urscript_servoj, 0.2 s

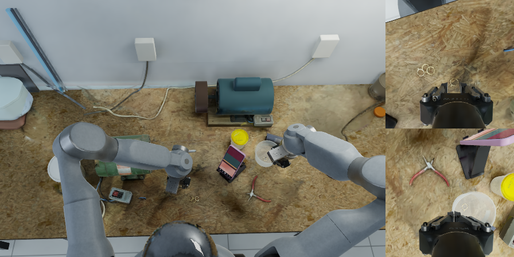R joints -118 -40 46 101 22 -1 -41, 436 -369 89, 11 5 -99, 91 40 12, 2. L joints 146 75 -76 -103 11 -15 47, 364 24 19, 0 0 -100, 28 96 0, 29. Camera -21 -16 1327, 45 -2 -89, -3 -100 0
servoj([-2.0521, -0.7047, 0.8105, 1.7626, 0.3907, -0.0159, -0.7118]) # right
rq_move(250) # right
servoj([2.5496, 1.3175, -1.3315, -1.7970, 0.1860, -0.2674, 0.8200]) # left
rq_move(183) # left

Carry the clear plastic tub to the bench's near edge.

servoj([-2.0086, -0.6736, 0.7817, 1.8335, 0.3580, -0.0377, -0.7092]) # right
rq_move(255) # right
rq_move(184) # left
